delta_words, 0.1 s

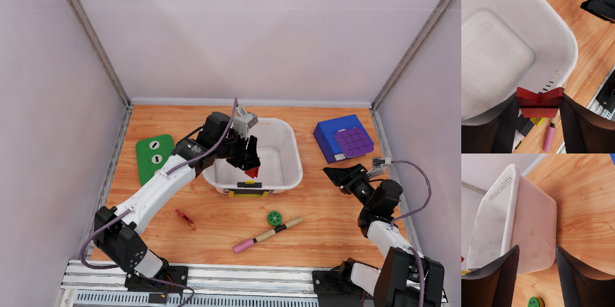R 331 818 409, -41 16 90, 58 81 12, 42. L 58 718 403, 75 56 34, 61 -40 -68, 44. Camera 970, -1 86 51, 100 1 0

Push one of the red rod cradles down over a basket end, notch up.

R right 29 down 7 away 8 tipaway 1 cw 10 tipleft 10 open 1 L right 52 up 19 away 31 tipaway 13 cw 13 tipright 5 close 44
